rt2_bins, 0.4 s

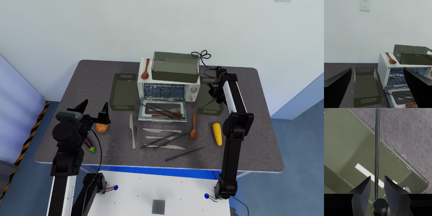R 506 -310 86, 17 -7 -98, -80 -59 -10, 22. L 269 275 359, 98 -18 -8, -17 -98 12, 88. Camera -90 8 939, 52 0 -85, 4 -100 2

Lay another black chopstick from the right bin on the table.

0 126 128 128 128 130 129 192 128 128 128 128 128 128 0
